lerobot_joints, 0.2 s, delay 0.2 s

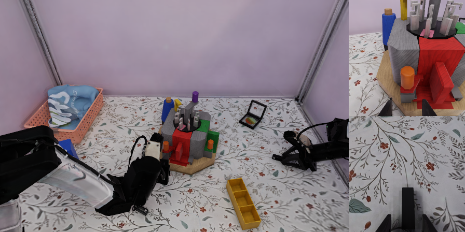R joints -16 117 63 -33 -49 -83, 367 -378 18, 29 70 -65, 92 -39 0, 35. L joints -62 110 43 43 -45 -16, 308 64 98, 92 -27 -27, -28 -96 0, 36. Camera -171 12 679, 76 2 -65, 2 -100 0
{"right_j1.pos": -15.5, "right_j2.pos": 116.8, "right_j3.pos": 63.1, "right_j4.pos": -32.5, "right_j5.pos": -49.3, "right_j6.pos": -82.5, "right_grip.pos": 37, "left_j1.pos": -61.6, "left_j2.pos": 109.5, "left_j3.pos": 42.9, "left_j4.pos": 43.2, "left_j5.pos": -44.6, "left_j6.pos": -15.9, "left_grip.pos": 38}

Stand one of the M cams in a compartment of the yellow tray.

{"right_j1.pos": -15.4, "right_j2.pos": 116.8, "right_j3.pos": 62.8, "right_j4.pos": -32.0, "right_j5.pos": -49.3, "right_j6.pos": -82.2, "right_grip.pos": 33, "left_j1.pos": -61.6, "left_j2.pos": 109.5, "left_j3.pos": 42.9, "left_j4.pos": 43.2, "left_j5.pos": -44.6, "left_j6.pos": -15.9, "left_grip.pos": 38}
